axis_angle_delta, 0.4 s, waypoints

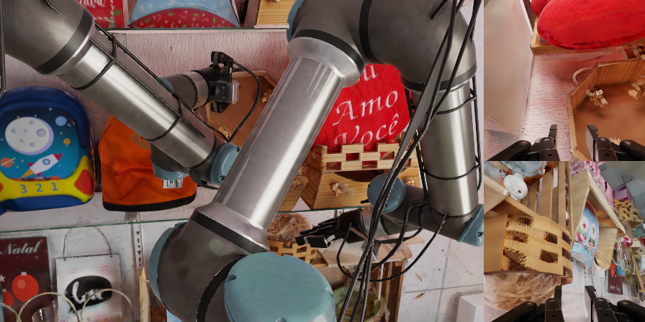R 547 -436 -71, 55 71 -44, -79 61 1, 29. L 637 -275 325, 79 -61 4, 7 3 -100, 37. Camera -362 -128 432, 94 -15 -30, -16 -99 0

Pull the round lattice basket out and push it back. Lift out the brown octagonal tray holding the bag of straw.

right position: 2.3 2.8 -0.3; rotation: 0.39 0.42 -0.82 0.1; gripper: 2.9
left position: 1.7 0.8 -0.1; rotation: -0.43 0.85 0.32 8.0; gripper: 3.7
